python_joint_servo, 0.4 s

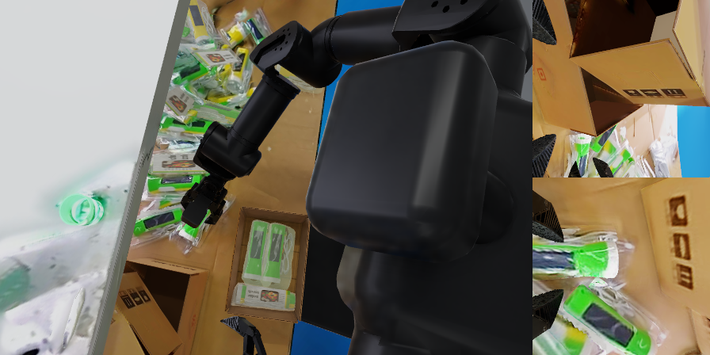R joints -47 -16 95 -71 -33 32 2, 392 49 36, 27 41 -87, 96 -22 19, 57. L joints 73 23 18 -139 25 9 -2, 224 301 260, 80 -13 -58, -14 -99 2, 95. Camera 156 101 1065, 7 -22 -97, -94 -33 0
right.servo_j([-0.815, -0.275, 1.664, -1.243, -0.580, 0.561, 0.029])
right.gripper.move(0.057)
left.servo_j([1.278, 0.394, 0.313, -2.429, 0.432, 0.155, -0.027])
left.gripper.move(0.095)

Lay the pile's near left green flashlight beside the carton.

right.servo_j([-0.797, -0.235, 1.671, -1.157, -0.563, 0.516, 0.045])
right.gripper.move(0.055)
